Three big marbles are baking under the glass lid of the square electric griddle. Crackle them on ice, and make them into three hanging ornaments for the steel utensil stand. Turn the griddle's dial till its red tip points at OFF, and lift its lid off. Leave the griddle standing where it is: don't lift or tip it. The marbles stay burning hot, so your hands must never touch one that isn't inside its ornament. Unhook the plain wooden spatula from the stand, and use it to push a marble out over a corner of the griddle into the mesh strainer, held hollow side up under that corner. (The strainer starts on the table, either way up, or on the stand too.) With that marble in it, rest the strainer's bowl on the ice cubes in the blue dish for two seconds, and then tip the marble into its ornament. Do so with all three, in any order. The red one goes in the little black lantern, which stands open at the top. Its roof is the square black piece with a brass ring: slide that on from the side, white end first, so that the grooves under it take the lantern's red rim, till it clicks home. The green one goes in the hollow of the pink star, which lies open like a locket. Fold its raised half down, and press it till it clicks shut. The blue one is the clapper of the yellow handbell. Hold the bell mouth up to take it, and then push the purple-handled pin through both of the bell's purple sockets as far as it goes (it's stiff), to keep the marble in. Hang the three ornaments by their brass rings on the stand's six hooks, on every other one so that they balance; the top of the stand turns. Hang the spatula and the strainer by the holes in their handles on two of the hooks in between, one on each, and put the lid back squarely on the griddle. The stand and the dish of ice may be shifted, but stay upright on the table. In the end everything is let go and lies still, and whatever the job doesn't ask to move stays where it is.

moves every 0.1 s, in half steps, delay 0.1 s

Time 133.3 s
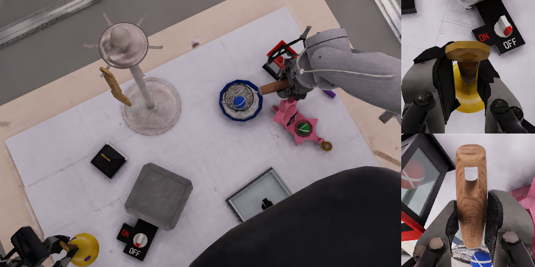C577 R548775339483598513528518406022e614678286 L437750247567554551567485428014e413661162

L548468525478484476490
L552468531479484475490e492490512
Re503490508 L553468529480484473490e491492515
Re503490508 L553470529482486474490
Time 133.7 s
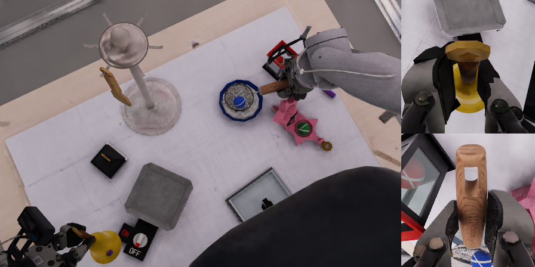C577 R548775339483598513527518405022e614678287 L447744253570550551571460441014e412660163

L555472528482486472490
L556472531485486471490
L556472531486486469490
L554472530484486468490
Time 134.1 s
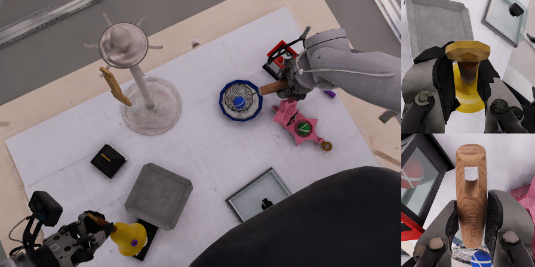C577 R548775339483598513528518406022e614677287 L458739259574541554566439456014e412661165

L553474527487486467490
L552474527487486467490
L550478526487488467490
L550478526488490465490
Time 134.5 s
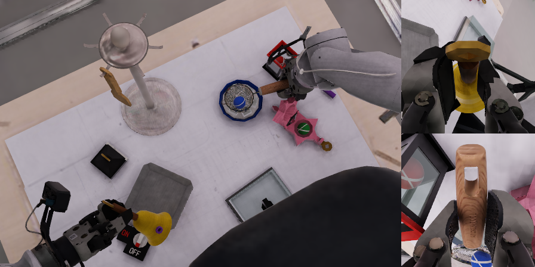C577 R548775339483598513528518406022e614677287 L467734264576529558553421470014e413665167

L547480527488488465490
L543482525489488466490
L544482523489490466490
L543486521488490465490
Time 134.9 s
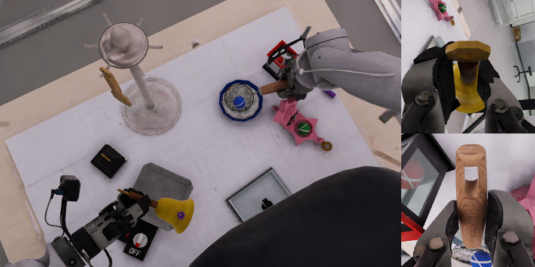C577 R548775339483598513528518406022e614676287 L476729270577515563534408480014e416670170

L542488520488490464490
Re501490507 L540490519488492464490
Re501490507 L538492518488492464490
L537490520490492464490e536542504
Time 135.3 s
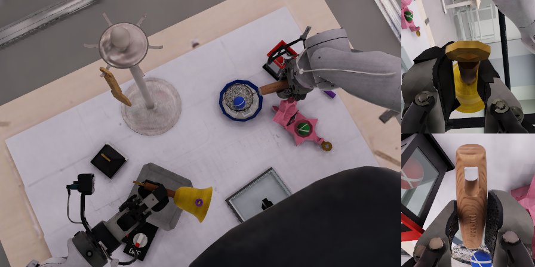C577 R548775339483598513528518405022e615676288 L484726274574500568510401490014e420676173

L538492518488492464490e539544501
R498478499499498502490 L532492522488492464490
R498456499 L530494521490492464490
R481440502502488505490 L527496517491494467490
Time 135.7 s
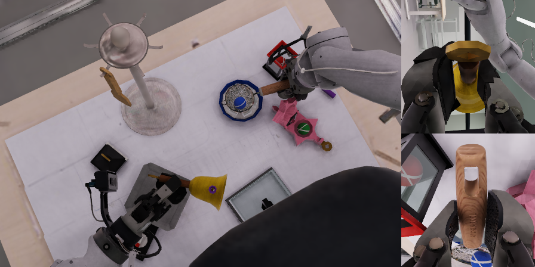C577 R548771339483598512528517406022e616674289 L490725279568487572484401498014e426683174

R466434502502478505490 L527500513491496472490
R464440501502478505490 L521500512493496477490
R459440503504480506490 L520498509493498477490e537526497
R455440501502480505490 L520500509493498477490e539528496
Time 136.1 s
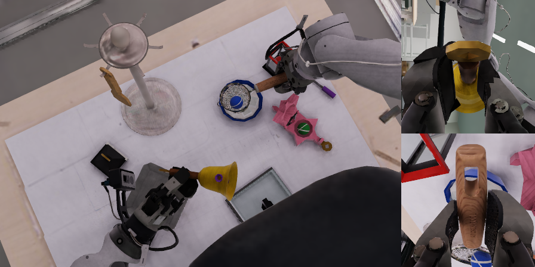C577 R542760338478597510541519411022e617670290 L495724281564479574466406503014e432688176

R449436500501480507490 L516498514493494477490
R463456503502488505490e493476519 L511500510496496485490
R462456500502488505490e492474521 L512500508496498485490
R461448499503482504490 L512500512494498480490
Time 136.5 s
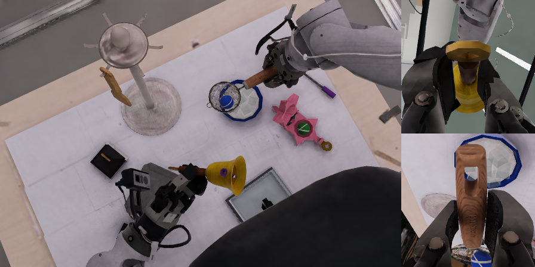C577 R535750338474596508550520416022e616667293 L497724283559474577454411505014e438692176

R449436500504480506490 L516500512493498477490
R461458497502488505490 L511500510496498485490e530516497
R463456498502488505490e489472519 L511502510494498484490e530516497
R460448496502484505490e486464524 L510502511492496479490
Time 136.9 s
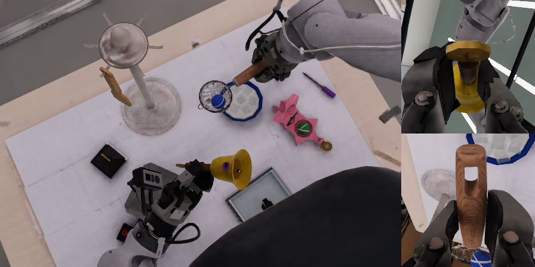C577 R528741337470595506557523421022e614663296 L500725285554470578442419509014e443695177

R452432499504480506490 L515502511493498477490
R467454500503486504490 L512502508496498485490
R464454496502486505490 L509502509496498485490
R461446493502482505490e486462520 L511502510494498480490
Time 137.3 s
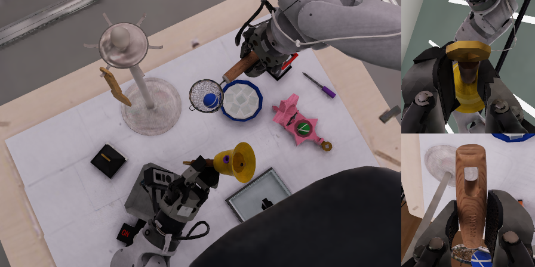C577 R521731337468595504565525428022e611657300 L502725286549466580432428511014e448697178

R452432495503478508490e481438526 L516504512491498476490
R470452499505486504490 L512502508494500484490
R474452503507486503490 L510502507496500485490
R469444492504478506490 L510504511494498480490
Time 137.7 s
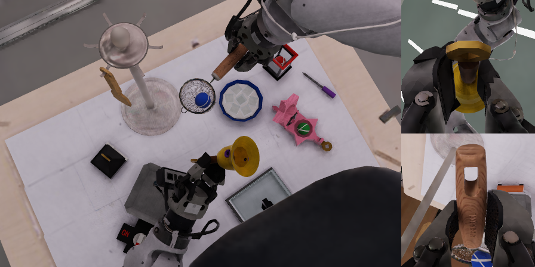C577 R514721336463593501571529436022e608649303 L505726288544464582423438514014e453699179

R460430492506474507490 L516504512491498476490
R476452500507486503490 L510502507493500486490
R479454497506482505490 L509504509494500484490
R476444486507474508490e491446505 L513506515492498474490
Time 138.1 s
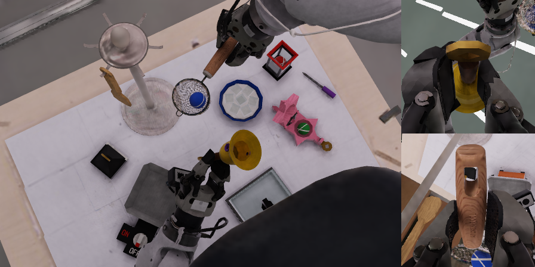C577 R509711334459591498578534448022e606639305 L507726290539462584415450517014e458701181

R477444492508478506490 L516506512493498477490
R483450490510476507490 L516508512491500476490
R486458482509472509490 L516510514489500473490
R490466484506478507490e502462496 L515506511493500477490
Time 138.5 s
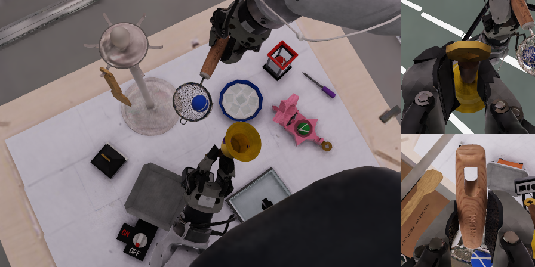C577 R505701332454589495584541466022e606632306 L510728293531462587407468519014e464702183

R497478483508478506490e504458495 L516506512492500474490
R506488483513474506490 L515510516490500473490
R503492484511478505490 L515506509492502479490
R504504491507486503490 L509506509494500484490
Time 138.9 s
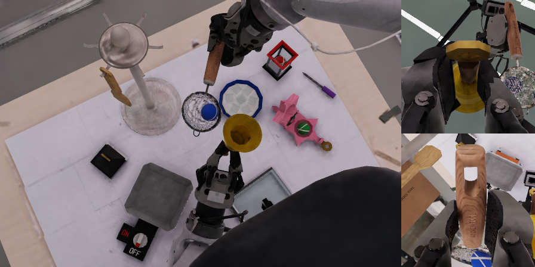C577 R505698329451587494586547482022e608627305 L514729295526462589404485522014e470702185

R502510492505488503490e499478497 L507506508495500487490e525500503
R503516493504490502490e496476498 L510504507495500487490
R505514494504490500490 L506504507497500488490
R503514493505490503490 L506506505497500488490
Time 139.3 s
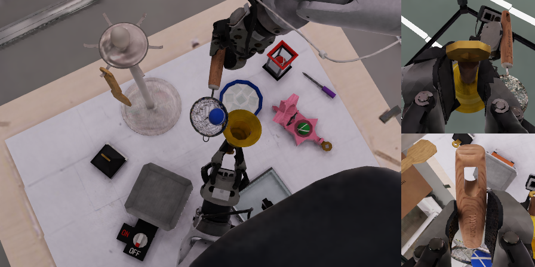C577 R505700328450586493586549490022e608625304 L515731296523463590403495522014e474703186

R502512492505490503490 L506504507496500489490
R503508495 L504500506
R500504496e496490500
Re496490500
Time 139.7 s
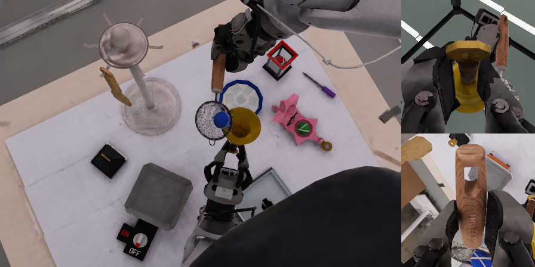C577 R506702327449586493586551494022e608624304 L516731297521463590403500523014e476703187

hold
hold
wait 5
R505498503501502507490
R512498508502502514490
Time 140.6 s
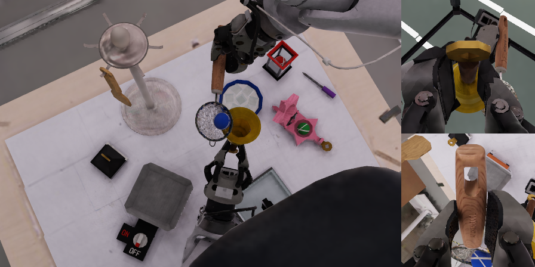C577 R505701327447585493585553495022e610624303 L516731297521463591403500522014e476703187

R516500508502502523490
R513502502501502531490
R512504499500502533490
R512506499498502532490
